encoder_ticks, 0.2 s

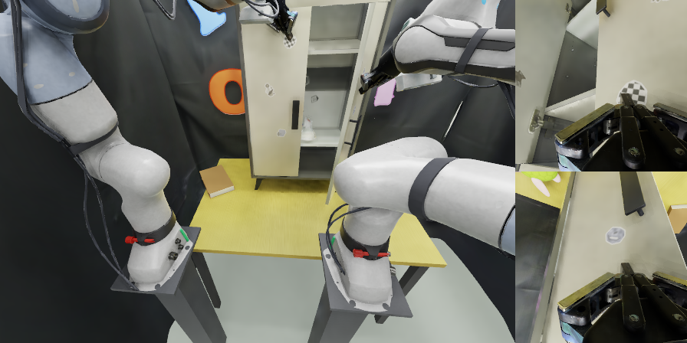R joints 29 -75 -43 -161 -33 133 -15, 386 -351 644, 61 29 -74, -46 89 -3, 0. L joints -22 -10 -14 -108 -8 140 7, 523 -100 804, 51 -44 -74, 64 77 0, 1. Camera -382 -82 862, 80 12 -59, 11 -99 -6
2381,1192,1562,214,1676,3561,1881,0,1793,1930,1892,822,1962,3645,2130,1

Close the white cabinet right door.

2424,1315,1632,194,1688,3680,2019,0,1793,1930,1892,822,1962,3646,2130,0
